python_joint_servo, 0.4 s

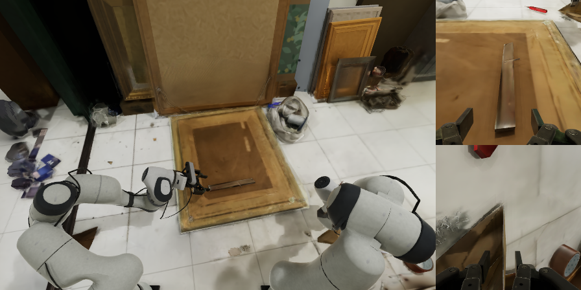R joints -34 16 -3 -140 -76 142 31, 328 -681 71, -21 -60 -77, 8 -80 60, 36. L joints -124 -64 115 -138 6 178 84, 524 24 98, 16 -80 -58, -98 -20 0, 76. Camera -44 -19 1165, 62 -1 -79, 0 -100 1
right.servo_j([-0.597, 0.274, -0.055, -2.451, -1.327, 2.479, 0.534])
right.gripper.move(0.036)
left.servo_j([-2.170, -1.112, 2.009, -2.403, 0.104, 3.105, 1.468])
left.gripper.move(0.076)

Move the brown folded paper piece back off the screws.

right.servo_j([-0.606, 0.307, -0.073, -2.431, -1.357, 2.509, 0.551])
right.gripper.move(0.029)
